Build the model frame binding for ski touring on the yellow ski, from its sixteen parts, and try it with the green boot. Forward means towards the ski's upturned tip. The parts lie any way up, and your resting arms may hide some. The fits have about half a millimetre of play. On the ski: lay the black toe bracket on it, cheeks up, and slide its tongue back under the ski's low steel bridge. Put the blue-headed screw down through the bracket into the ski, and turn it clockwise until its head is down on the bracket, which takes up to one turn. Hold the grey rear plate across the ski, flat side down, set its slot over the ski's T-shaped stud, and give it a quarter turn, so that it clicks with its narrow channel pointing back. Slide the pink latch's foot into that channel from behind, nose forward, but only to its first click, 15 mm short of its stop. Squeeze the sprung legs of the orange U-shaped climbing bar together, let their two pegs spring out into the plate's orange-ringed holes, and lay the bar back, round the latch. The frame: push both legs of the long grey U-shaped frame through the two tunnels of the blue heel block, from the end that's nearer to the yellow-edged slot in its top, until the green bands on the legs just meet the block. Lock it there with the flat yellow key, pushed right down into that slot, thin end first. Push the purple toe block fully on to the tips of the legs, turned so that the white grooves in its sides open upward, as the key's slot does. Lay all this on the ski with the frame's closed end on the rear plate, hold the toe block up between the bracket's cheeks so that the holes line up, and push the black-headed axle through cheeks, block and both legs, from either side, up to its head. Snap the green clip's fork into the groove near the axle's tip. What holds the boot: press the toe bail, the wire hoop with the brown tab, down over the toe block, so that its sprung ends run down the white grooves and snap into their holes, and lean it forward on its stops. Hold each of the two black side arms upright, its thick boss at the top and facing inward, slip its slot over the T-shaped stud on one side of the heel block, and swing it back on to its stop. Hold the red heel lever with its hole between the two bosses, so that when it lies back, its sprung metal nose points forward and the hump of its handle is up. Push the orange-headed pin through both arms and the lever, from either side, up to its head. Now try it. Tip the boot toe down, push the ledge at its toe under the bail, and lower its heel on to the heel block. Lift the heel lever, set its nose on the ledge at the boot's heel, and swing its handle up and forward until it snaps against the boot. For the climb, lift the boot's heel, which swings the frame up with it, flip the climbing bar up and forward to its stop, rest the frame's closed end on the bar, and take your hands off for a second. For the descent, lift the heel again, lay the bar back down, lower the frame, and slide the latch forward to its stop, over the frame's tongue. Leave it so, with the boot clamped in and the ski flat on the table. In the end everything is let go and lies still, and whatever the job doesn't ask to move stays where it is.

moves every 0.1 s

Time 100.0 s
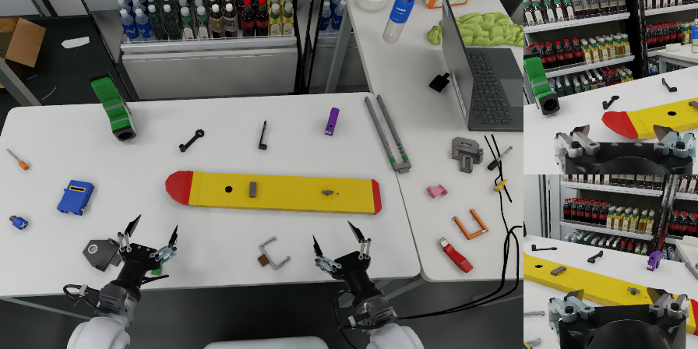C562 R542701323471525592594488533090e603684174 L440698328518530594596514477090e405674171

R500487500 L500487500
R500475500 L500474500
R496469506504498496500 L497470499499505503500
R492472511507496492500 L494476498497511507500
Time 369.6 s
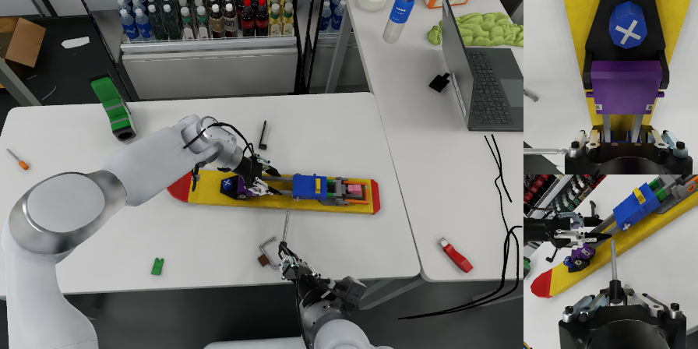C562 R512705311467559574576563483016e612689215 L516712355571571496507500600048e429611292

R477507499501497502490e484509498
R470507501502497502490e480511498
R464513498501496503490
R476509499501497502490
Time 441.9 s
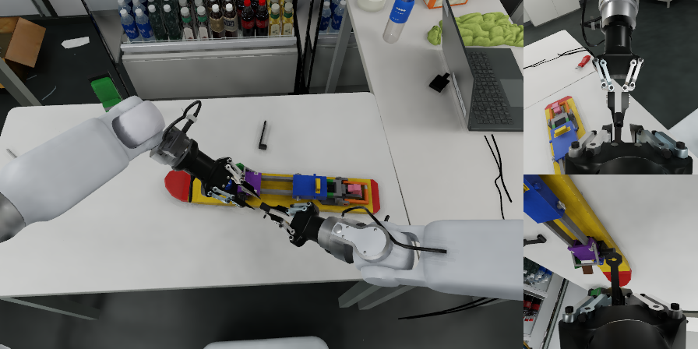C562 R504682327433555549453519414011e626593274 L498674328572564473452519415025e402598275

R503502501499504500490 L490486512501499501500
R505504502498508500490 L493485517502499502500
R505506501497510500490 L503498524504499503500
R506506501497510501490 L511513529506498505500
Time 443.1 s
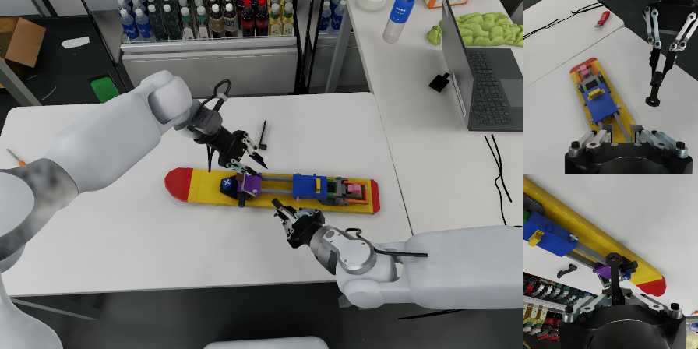C562 R511687331453559566424511436011e622599279 L504685353561578489453524415025e418601286

R506506501497510501490e496512506 L515521527506498505500
R503504500498507501490 L509515517503499504500
R502504501498507501490 L507515518503498504500
R506505502497509501490 L509520525505497505500
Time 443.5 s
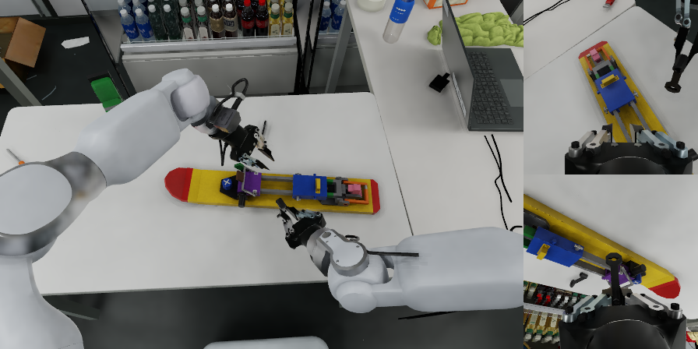C562 R513689331461561569416508446011e620602281 L508692362556583495453527416025e426603290

R506505502497510501490 L513523527505498505500
R504503503499507501490 L508516517503499503500
R503504503499507501490 L506516519504498504500
R508506504498511500490 L508519526505498506500e523520507
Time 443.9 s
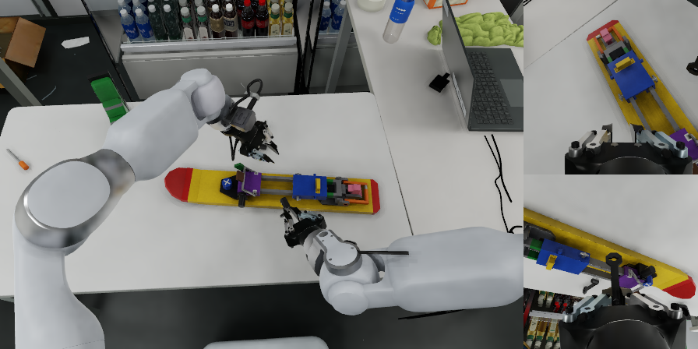C562 R516691332470562572410506457011e617604283 L511699371550587502453529417025e435607293

R507506503497511501490 L514523526505499506500e530526507
R503503502498506501490 L511513516503498501500
R506505504498509501490 L507511516503498502500
R510507506497515501490 L507515522504498504500
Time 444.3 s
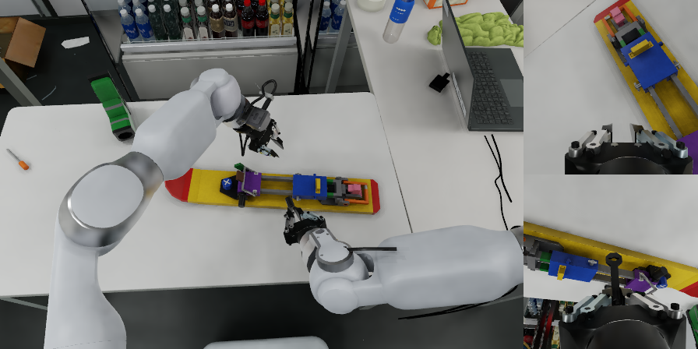C562 R519693333480565573404503471011e614607286 L515705379545589507453531417025e444614295

R505505504498510500490 L508512513503499503500
R505505505498510501490 L501506504
R510508506496515501490 L497501503
R510508508496517501490 L499500502
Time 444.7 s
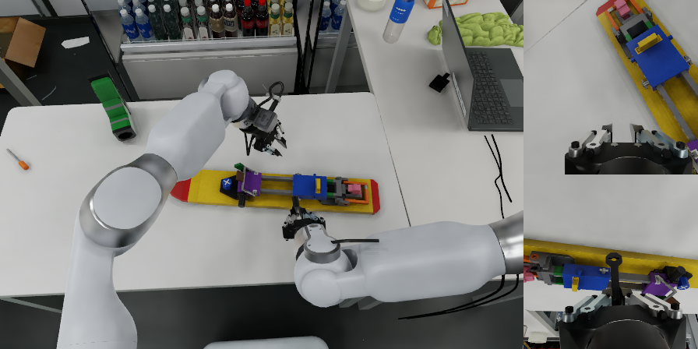C562 R522696335494568573401502490011e609609289 L516708380543590509453531417025e448616296

R509506509496517502490 Le498507500
R506504511497512501490e486493507 Le497508500
R503501513499506500490e488486506 L502500499
R503498514501503500490
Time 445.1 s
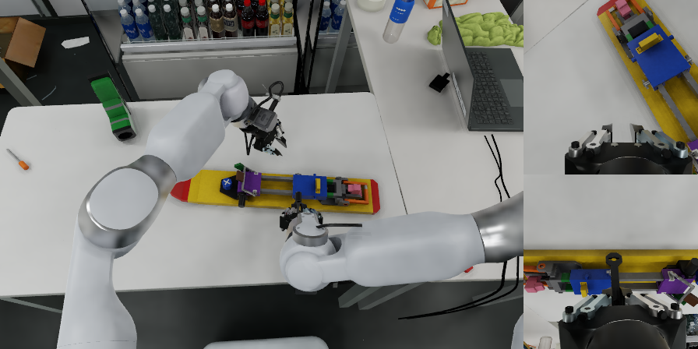C562 R524697339503571570400500504011e603608292 L516707381544590509453531417025e448618296

R504500511500503500490
R503501507e493488502
R501499507e492485502
R502497510
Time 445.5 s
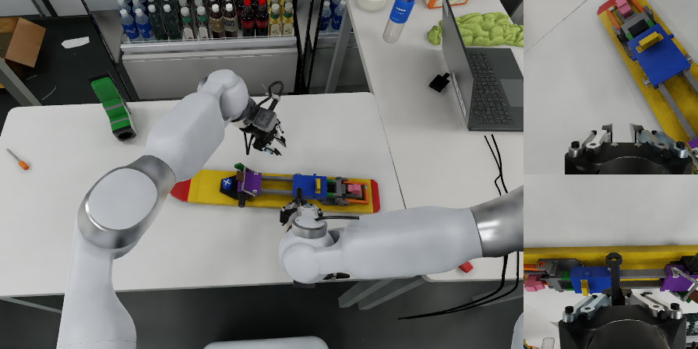C562 R525698341504571570400500506011e601605292 L516707381543590509453531417025e447618296

R502499510
R502500506
R502500503e496491501 Le499506500
Re496491501 Le499506500
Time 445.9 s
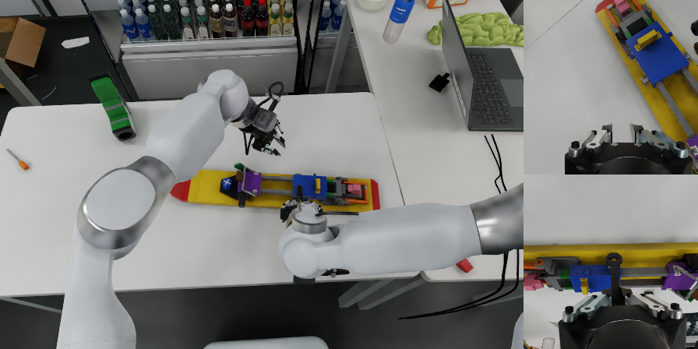C562 R525698343504572570400500506011e601603292 L516708381543590509453531417025e447619296

R501498503 L503499500
R501499502
hold
hold
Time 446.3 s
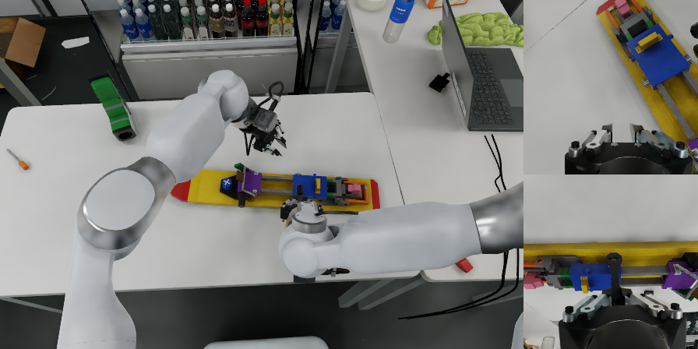C562 R525698343504571570400500506011e600602292 L516708381543590509453531417025e447619296

hold
hold
hold
hold
R501501503
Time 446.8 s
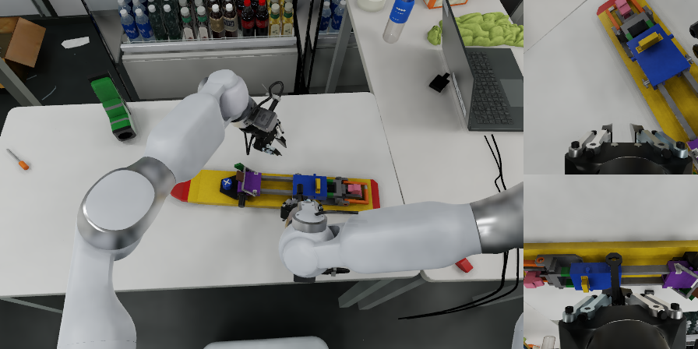C562 R525697344504571570400500506011e600602292 L516708381543590509453531417025e447619296

R501502507501500501490
R502501506
R503501504
R501502502e495494501
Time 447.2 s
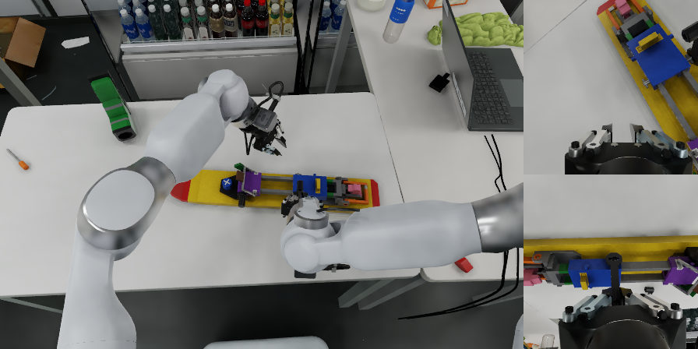C562 R525698346504571571400499506011e601602292 L516708381543590509453531417025e447619296

R500503501e494493502
R500500501
R502499501
R501498501
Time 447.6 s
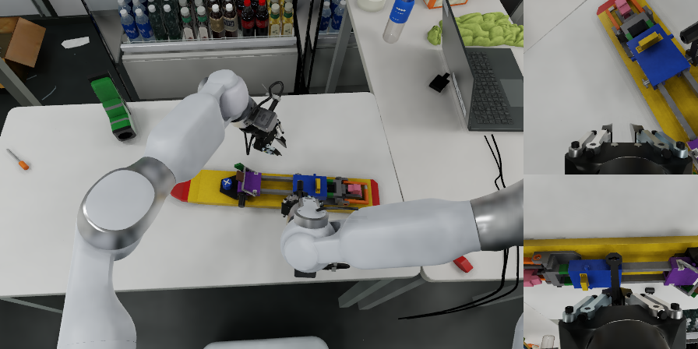C562 R525698346504571571400499506011e600600292 L516708381543590509453531417025e447619296

R500498500
R499500500
R498501500
R499502500e495495501
R501502499e497495501
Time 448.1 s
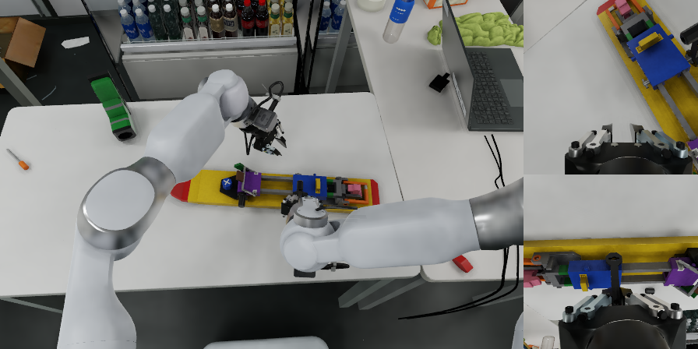C562 R525698346504571571400499506011e599599293 L516708381543590509453531417025e447619296

R502499500
R502498500
R500498500
R498499500
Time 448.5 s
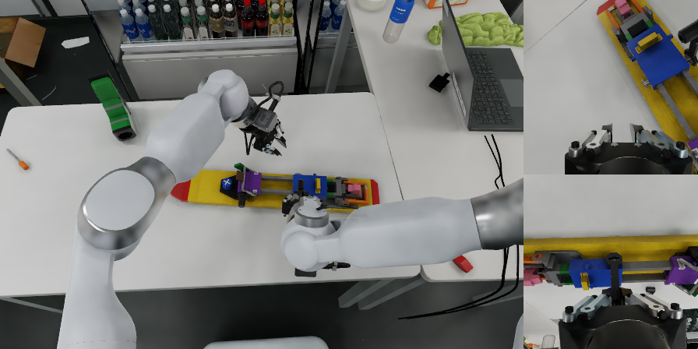C562 R526698346504571571400499506011e599599292 L516708381543590509453531417025e447619296

R498500500
R499501500
R501502499
R502502499
R501501500
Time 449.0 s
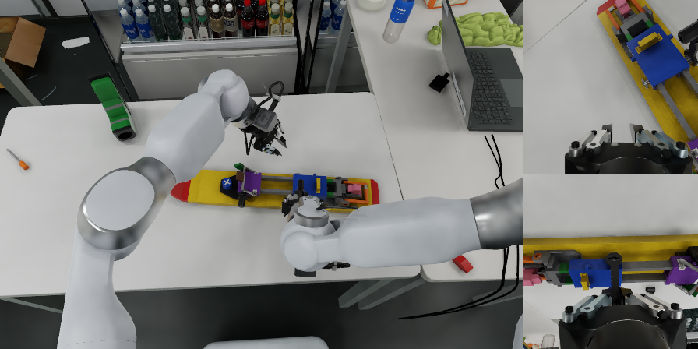C562 R526698347504571571400499506011e599599293 L516708381543590509453531417025e447619296

R499499500
R498499499
R498499500
R500501500
R501502500e498497500
R501501501e498496500
R500499502
R500499503
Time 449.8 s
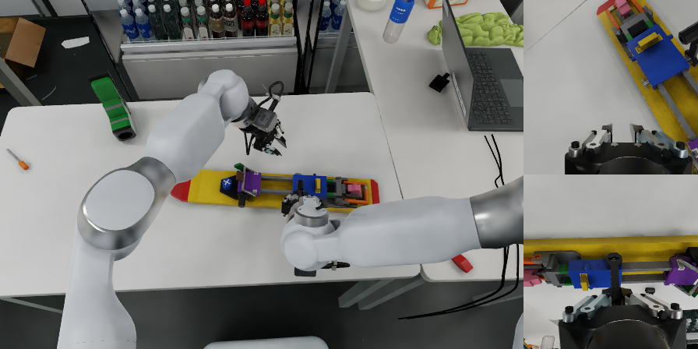C562 R525698346504571570400499506011e598598293 L516708381543590509453531417025e447619296

R501500503
R501500503
R500499503
R500500502
R501500502
R501500502
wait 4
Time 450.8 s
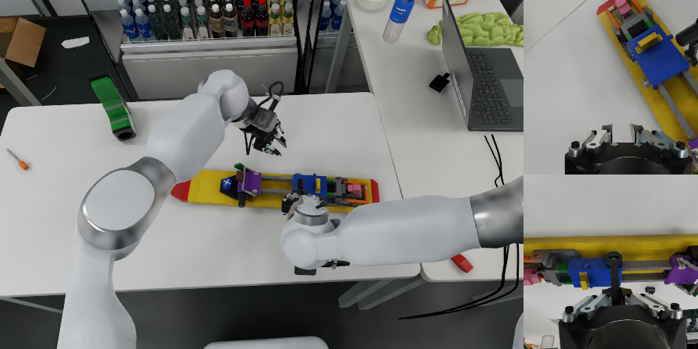C562 R525698347504571571400499506011e598598293 L516708381543590509453531417025e447619296

R500499497502500500490
R501499494503500499490
R500501489503500499490
R499502490
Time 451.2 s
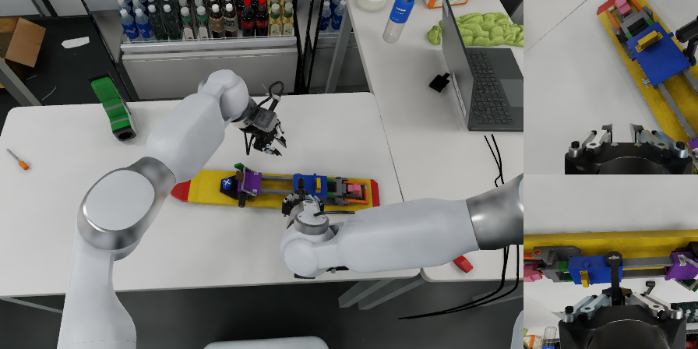C562 R526697347504567574400499507011e597598293 L516708381543590509453531417025e447619296

R500503492
R500502494
R500502495
R500502496
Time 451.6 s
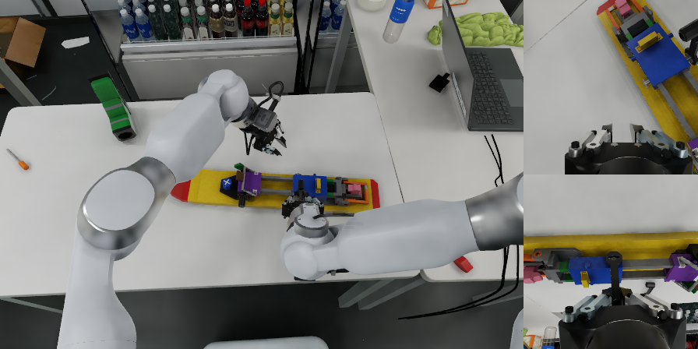C562 R526697346504567574400499507011e597598293 L516708381543590509453531417025e447619296

R500502496
R499501496
R499501497
hold
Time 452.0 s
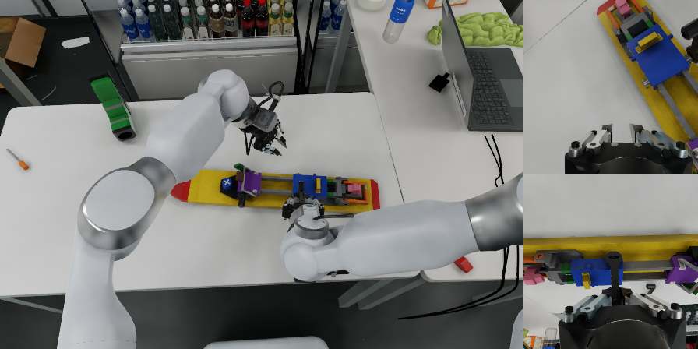C562 R526697345505567574400500507011e597598293 L516708381543590509453531417025e447619296

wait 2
R499501500500499500490
R499501501
R500501502
R500500503
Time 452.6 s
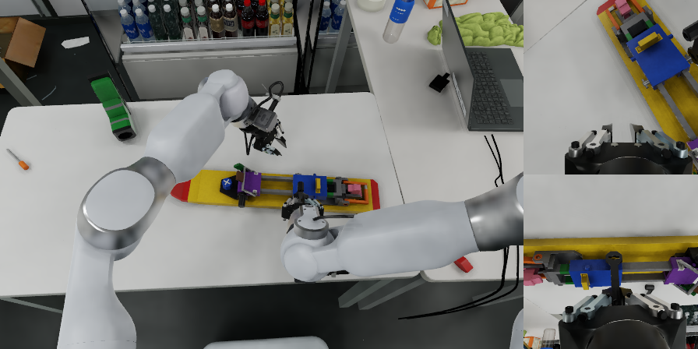C562 R526698345504567574400499506011e597598293 L516708381543590509453531417025e447619296

R501501503
R502502503
R500501503
R499498503
